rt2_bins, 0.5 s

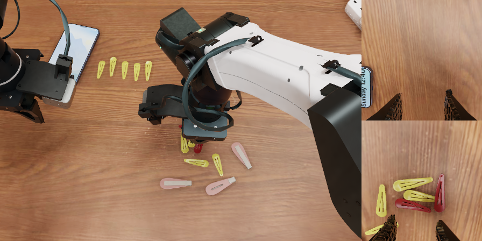R 295 1 49, 2 13 -99, 100 3 2, 35. L 301 269 98, -3 -16 -99, -99 12 1, 36. Camera -6 -24 699, 44 8 -90, 7 -100 -6

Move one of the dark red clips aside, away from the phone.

0 136 125 121 126 130 127 159 128 129 128 129 129 128 159
